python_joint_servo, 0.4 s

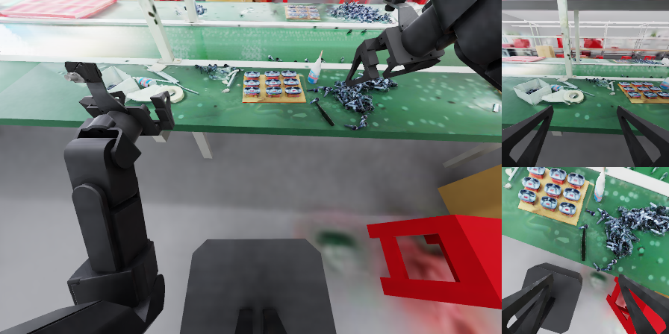R joints -68 52 58 -115 -68 -38 88, 571 -240 161, 41 13 -90, 30 -95 0, 99. L joints 3 -11 9 130 14 0 -48, 530 264 142, 100 -1 -8, -1 -100 0, 99. Torso joints 160. Base. Camera 217 27 368, 50 0 -87, 0 -100 0
right.servo_j([-1.192, 0.908, 1.013, -1.999, -1.195, -0.664, 1.543])
right.gripper.move(0.099)
left.servo_j([0.055, -0.188, 0.149, 2.266, 0.246, 0.005, -0.846])
left.gripper.move(0.099)
torso.move(0.160)
base.move(0.000, 0.000, 0.000)

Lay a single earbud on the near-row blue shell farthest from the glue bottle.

left.gripper.move(0.098)
base.move(0.020, 0.004, 0.004)
